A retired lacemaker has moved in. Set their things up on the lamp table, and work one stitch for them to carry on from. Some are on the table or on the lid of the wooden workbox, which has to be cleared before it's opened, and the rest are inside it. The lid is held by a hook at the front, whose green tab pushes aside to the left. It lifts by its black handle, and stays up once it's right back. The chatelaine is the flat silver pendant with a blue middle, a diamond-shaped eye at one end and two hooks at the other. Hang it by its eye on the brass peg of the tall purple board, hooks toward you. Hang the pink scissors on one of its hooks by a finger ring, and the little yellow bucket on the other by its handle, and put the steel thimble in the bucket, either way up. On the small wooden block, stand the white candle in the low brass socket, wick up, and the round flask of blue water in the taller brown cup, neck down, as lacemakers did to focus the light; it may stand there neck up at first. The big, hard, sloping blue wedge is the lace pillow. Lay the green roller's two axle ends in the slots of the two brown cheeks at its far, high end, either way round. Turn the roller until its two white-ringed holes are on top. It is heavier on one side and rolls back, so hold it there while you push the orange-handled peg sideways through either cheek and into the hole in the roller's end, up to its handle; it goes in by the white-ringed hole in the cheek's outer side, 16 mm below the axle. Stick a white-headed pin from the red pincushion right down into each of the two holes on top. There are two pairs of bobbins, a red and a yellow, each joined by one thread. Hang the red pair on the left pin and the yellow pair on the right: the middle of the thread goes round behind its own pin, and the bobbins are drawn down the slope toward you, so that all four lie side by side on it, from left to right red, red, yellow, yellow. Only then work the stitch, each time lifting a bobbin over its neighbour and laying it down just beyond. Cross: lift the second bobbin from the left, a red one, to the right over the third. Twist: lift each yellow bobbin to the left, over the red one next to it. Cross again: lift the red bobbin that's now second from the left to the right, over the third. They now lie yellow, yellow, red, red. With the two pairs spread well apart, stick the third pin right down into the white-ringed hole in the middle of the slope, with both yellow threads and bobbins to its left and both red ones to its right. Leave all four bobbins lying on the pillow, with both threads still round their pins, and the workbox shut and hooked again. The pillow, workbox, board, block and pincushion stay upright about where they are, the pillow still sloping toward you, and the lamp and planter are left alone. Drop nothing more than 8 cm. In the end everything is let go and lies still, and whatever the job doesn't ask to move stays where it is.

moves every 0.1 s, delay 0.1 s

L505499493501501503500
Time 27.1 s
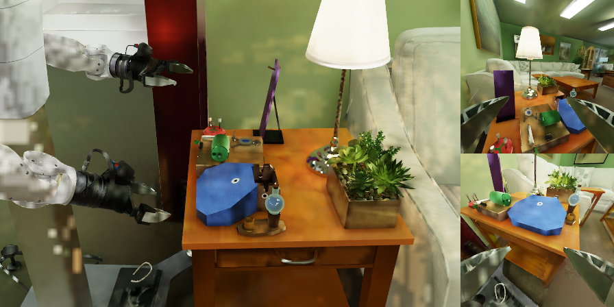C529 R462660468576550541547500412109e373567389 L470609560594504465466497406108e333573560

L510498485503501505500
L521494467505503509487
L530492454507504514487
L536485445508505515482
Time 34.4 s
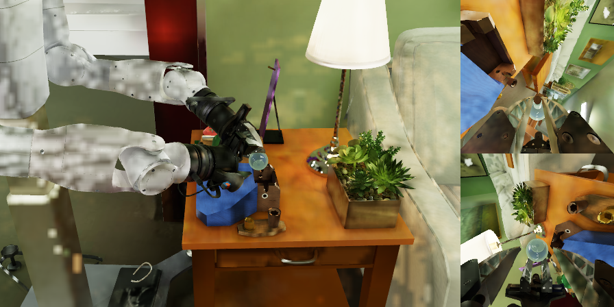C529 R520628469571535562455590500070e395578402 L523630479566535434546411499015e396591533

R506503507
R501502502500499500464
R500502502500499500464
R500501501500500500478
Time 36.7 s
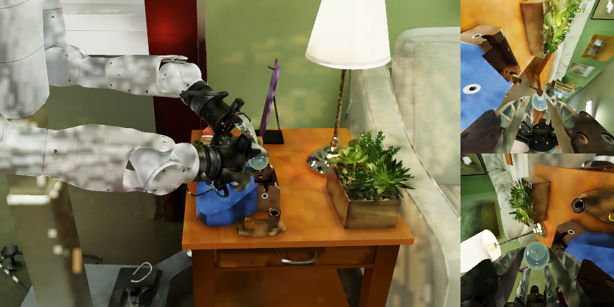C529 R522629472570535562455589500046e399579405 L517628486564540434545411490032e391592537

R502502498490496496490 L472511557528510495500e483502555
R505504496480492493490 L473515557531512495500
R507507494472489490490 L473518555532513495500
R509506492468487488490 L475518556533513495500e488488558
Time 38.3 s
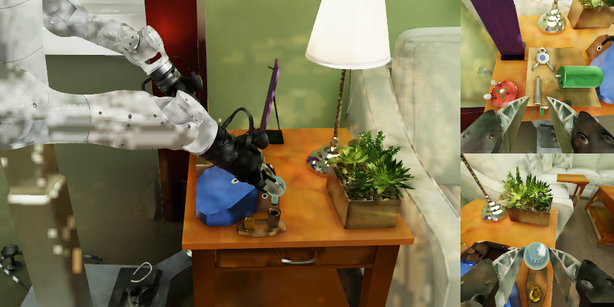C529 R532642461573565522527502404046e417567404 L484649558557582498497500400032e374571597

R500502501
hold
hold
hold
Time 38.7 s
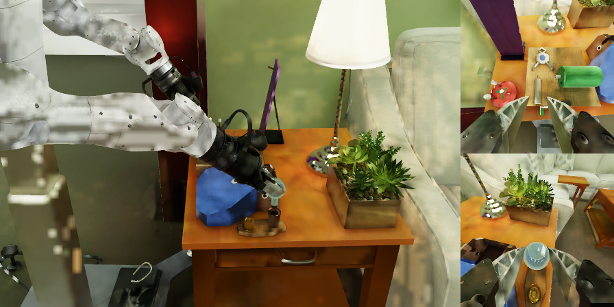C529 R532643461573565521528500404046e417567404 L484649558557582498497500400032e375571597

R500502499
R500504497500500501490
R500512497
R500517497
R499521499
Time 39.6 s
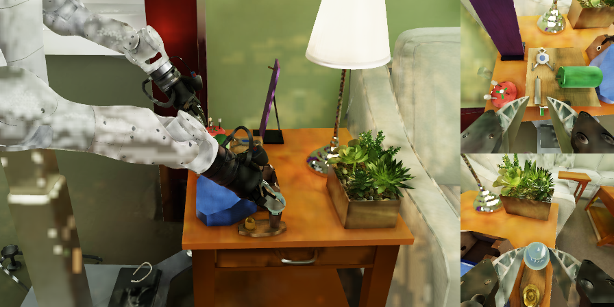C529 R533652460573565521528500404046e418569407 L484648558557582498497500400032e375571597

R498503501
R498502501
R499501501
R499501501
R499501501
R499501501
hold
R500501501500500500515
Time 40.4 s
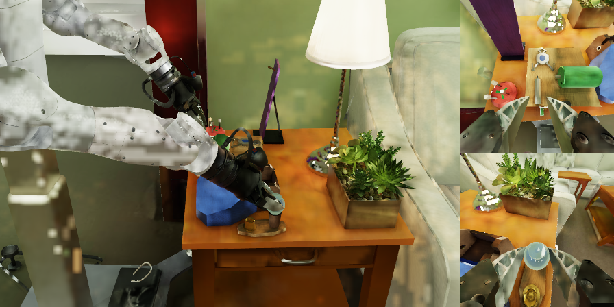C529 R533653460573566521528500404046e418570408 L484648558557582498497500400032e375571597

R500500501500500500515
R500500500500500500510
hold
hold
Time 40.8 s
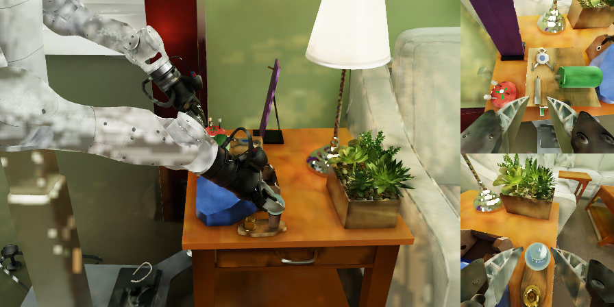C529 R533653460573565521528500404059e417569407 L484648558557582498497500400032e375571597

hold
R495494498
R489489496
R484480495
R481474494
R486478496
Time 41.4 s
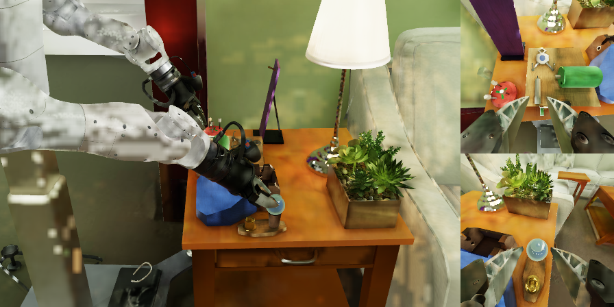C529 R528648459572566521528500404059e414568403 L484648558557582498497500400032e375571597

R491485497
R496493498
R499497499
hold
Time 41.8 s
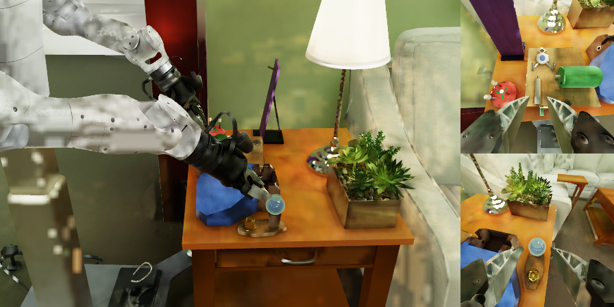C529 R524643458573565521528500404059e411566398 L484648558557582498497500400032e375571597

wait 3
L503509500
L505518500
L506525499
L507527499
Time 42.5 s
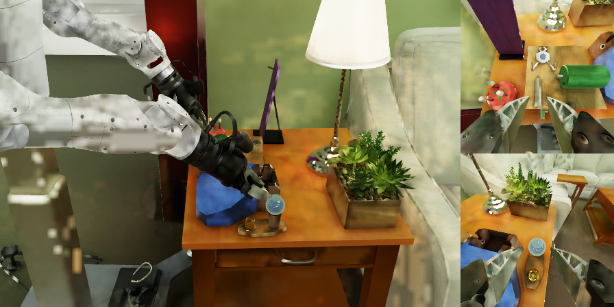C529 R524643458573565521528500404059e411566398 L486653558557582498496500400032e376572596

L505519499
L502511500
L501504499499499500475
L500502499499499500475
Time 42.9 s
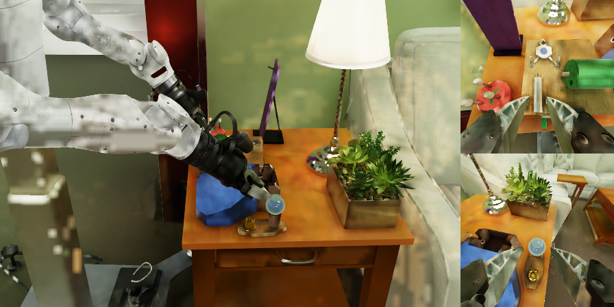C529 R524643458573565521528500404059e411566398 L488659558557582498497500400026e378574594

L500500499500500500486
L500500500500500500494
L500501500500500500494
L500501500500500500494
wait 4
R498496506503502504500 L500492498501501499490
R495493512507503508500 L501484496502502497490
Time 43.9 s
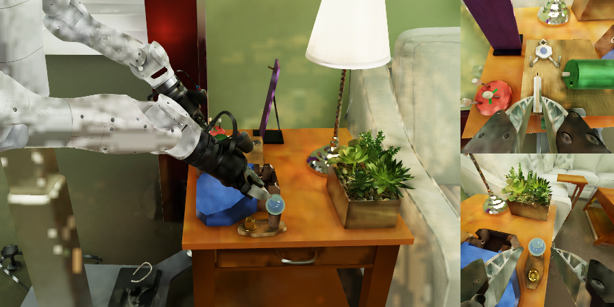C529 R524643458572567521527501404059e411566398 L488659558557582498497500400013e378574594

R492480528514506514492 L507473480506507490490
R489472538519509520492 L513467465510511483490
R489463548523509522489 L514471447511515479490
R489464548523510524493 L515476440513517477490
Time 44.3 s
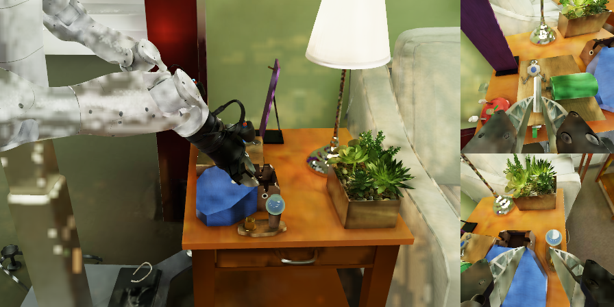C529 R517637469555578530513527405051e414567401 L493648549571570500487513402013e378575594

R489465545523510524490 L515479438514518477490
R490466544522510523493 L516480439513518477490
R492473535518509519492 L517481442513517477490e515515478
R494477530515507515500 L516482444513516477490e516516476
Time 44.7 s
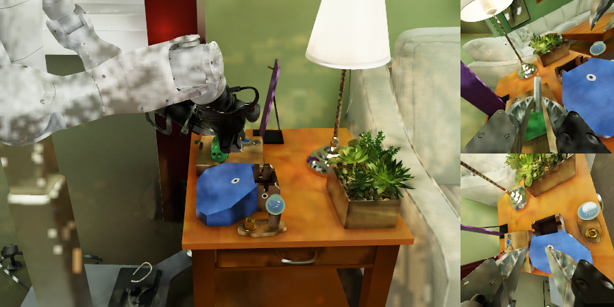C529 R510625487531581550485556418039e420568409 L500637525591542491473540412013e383579588

R497486518510505510500e509495505 L513487453511513482490
R500491511506504506500e507495502 L511489463510510485490
R500497504502502503500 L509491476506507489490
L505495485503505494490
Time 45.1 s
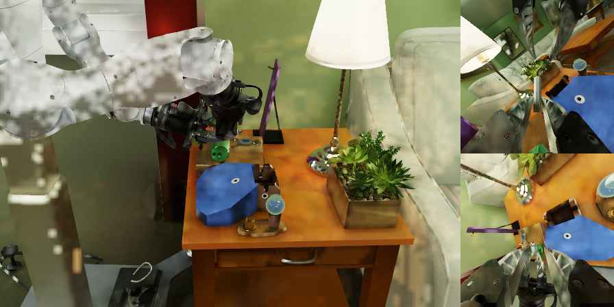C529 R508620494524578558472563428035e423568412 L506631508596520480472560425013e389584580

L503498495502502497490
L501498497
hold
hold
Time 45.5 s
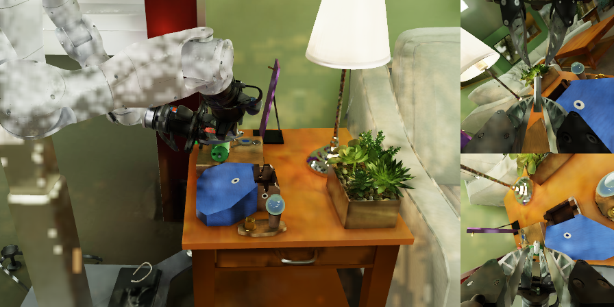C529 R508620494524578558472563428035e423568412 L507631505596517477472563427013e391584579

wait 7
R502506505
R505512509
R505517513
R505517513
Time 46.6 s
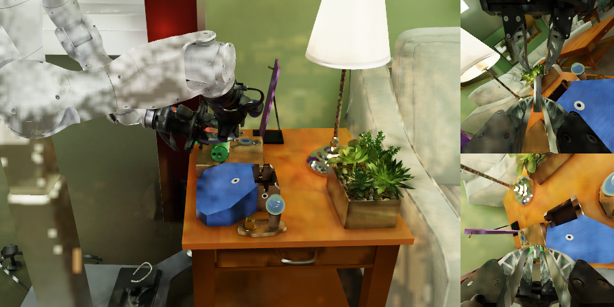C529 R510623497524578558472563428035e424568414 L507630505596516477472563427013e391584579

R502512510
R501506505
R501502502500499500471
R500501501500499500471
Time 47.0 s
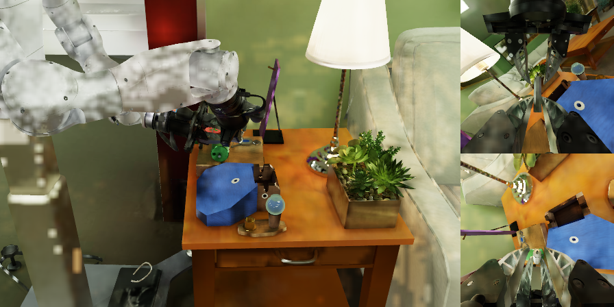C529 R511627500524578558471563428029e425569418 L507630505596517477472563427013e391584579

R500500500500500500484
R500499500500500500494
R500499500500500500494
R500499500500500500494
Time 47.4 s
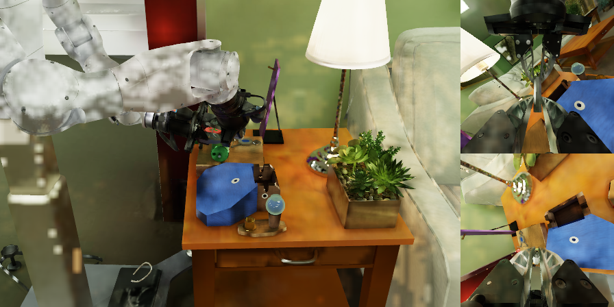C529 R511627500523578558472563427013e426569418 L507630505596516477472563427013e391584579

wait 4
L500500500500500500517
L500500500500500500517
L500501500500500500514
hold
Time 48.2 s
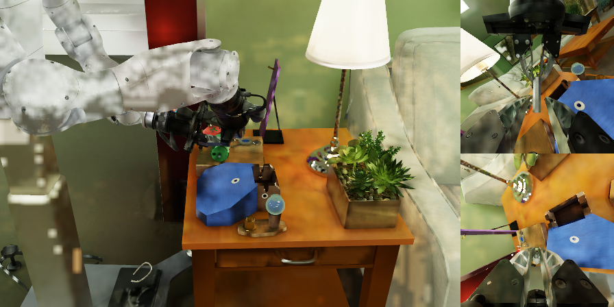C529 R511627500523578558472563427013e426569418 L507630505596516477472563427028e391584579

hold
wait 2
L492499505499498503500
L483499510499497506500
L485505527496491517506
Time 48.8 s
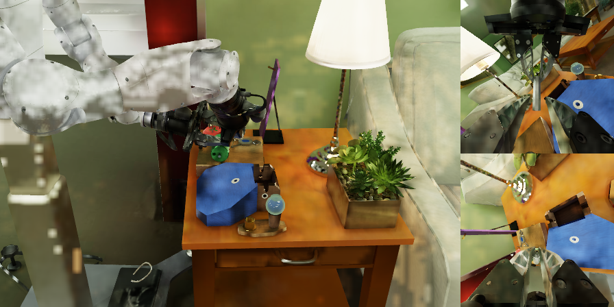C529 R511627500523578558472563427014e426569418 L505630506596519478471561426030e390584580

L492510541492485526506
R499497494497499496490 L507508546490482530509
R499494487494497493490 L517511548490481532507
R498498479486494485490 L525508549490480532510
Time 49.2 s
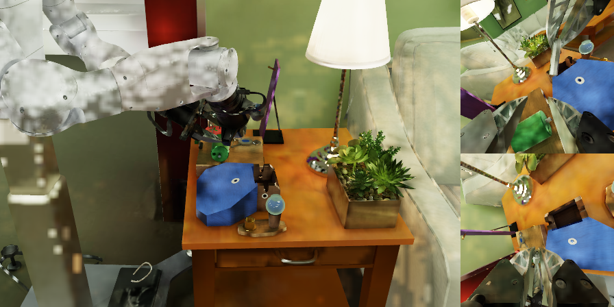C529 R511625498526579556475562425014e425569416 L502638522583555494467540414039e388582583

R499504473478491478490 L527507548490480532507
R498507474476489475490 L528509549490479532509
R499510475476488474490 L531507551492480531506
R498518469475488475490 L525511552494481532507e588432522
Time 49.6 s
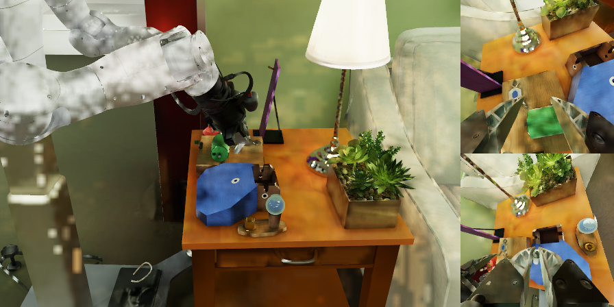C529 R515626486548580535502539408014e420568408 L508644536552585499478513403051e404579579

R498523464475489475490 L526508557494481532505e587423512
R499532456481492482490 L525501553497483524500e568433504
R498540452488494490490 L524493547501487514500e546448498
R501539454492497495490 L515494526502494504500
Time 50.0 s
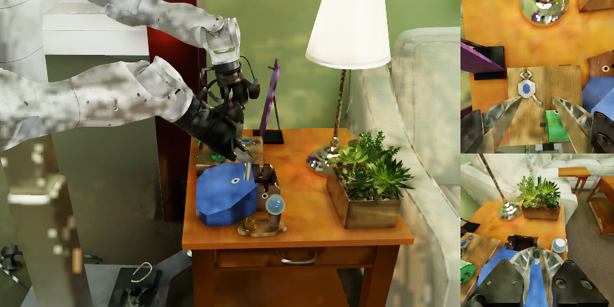C529 R517633471570569521523507403014e412567400 L514649549519598498494499400057e429560583

R500537463495499498490 L504499507
R499528481
R497522490 Le505488504
R497512499 Le505488504
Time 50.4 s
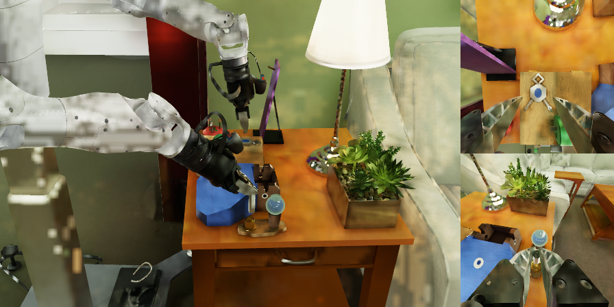C529 R519645458572567518524500403014e409566397 L516648553517598499498499400057e433554583

R497506502 L501498505
R497503502
R497503502 L498501499
R498502501 L498501499
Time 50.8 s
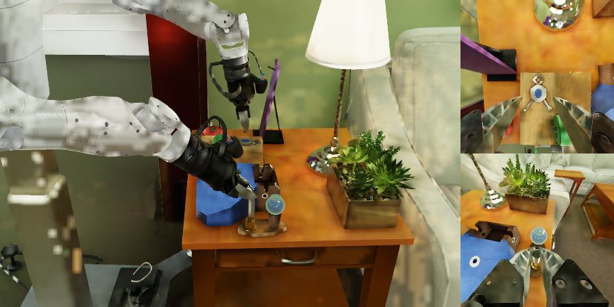C529 R518647458572567518524500403014e409566397 L516648554517598500497500400057e434552583

hold
hold
hold
hold
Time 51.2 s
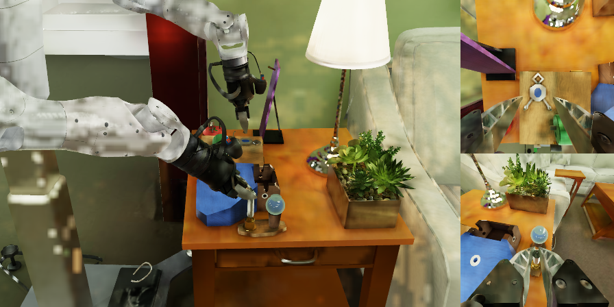C529 R518647458572567518524500403014e409566397 L516648553517598500498500400057e434551583

hold
R500503501
R500505501
R499507500
R500507499
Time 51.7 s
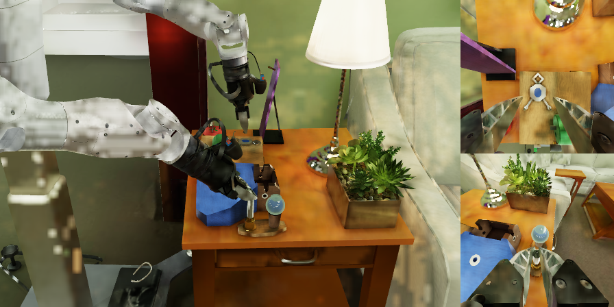C529 R518648458572567518524500403014e409567398 L516648553517598500498500400057e434551583

R500505499
R500505499
R500506500
R500506500
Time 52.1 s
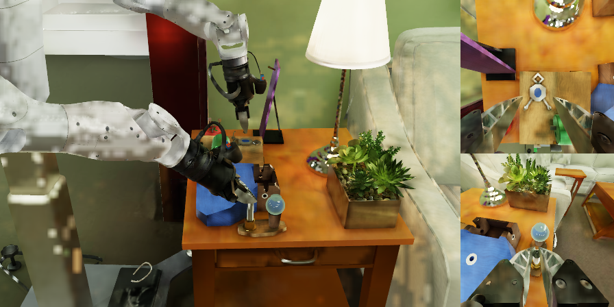C529 R518650458572567518524500403014e409567398 L516648553517598500498500400057e434551583

R499507500
R500506499
R499505499
R500505499
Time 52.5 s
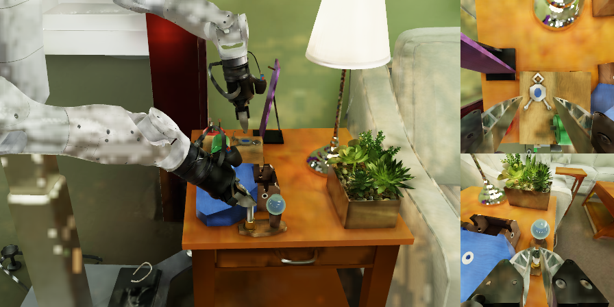C529 R518652458572567518524500403014e410568399 L516648553517598500498500400057e434551583

R500507500
R500506500
R499504500
R500503500
